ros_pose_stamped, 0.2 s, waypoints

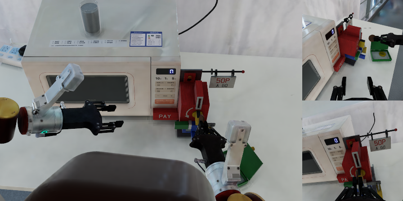R 497 -115 183, 97 21 -14, 18 -96 -22, 3. L 475 112 226, 44 -79 -42, -88 -48 -1, 46. Camera -46 -22 939, 63 5 -78, 8 -100 0
right_pose: {position: {x: 0.4966, y: -0.1152, z: 0.1826}, orientation: {x: -0.756, y: 0.003, z: -0.639, w: 0.143}}
right_gripper: {position: 0.0035}
left_pose: {position: {x: 0.4752, y: 0.1118, z: 0.2259}, orientation: {x: 0.723, y: -0.434, z: 0.464, w: 0.270}}
left_gripper: {position: 0.0456}

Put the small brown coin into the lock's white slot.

right_pose: {position: {x: 0.5071, y: -0.1090, z: 0.1844}, orientation: {x: -0.710, y: -0.020, z: -0.703, w: 0.037}}
right_gripper: {position: 0.0000}
left_pose: {position: {x: 0.4738, y: 0.1099, z: 0.2262}, orientation: {x: 0.723, y: -0.434, z: 0.463, w: 0.274}}
left_gripper: {position: 0.0461}
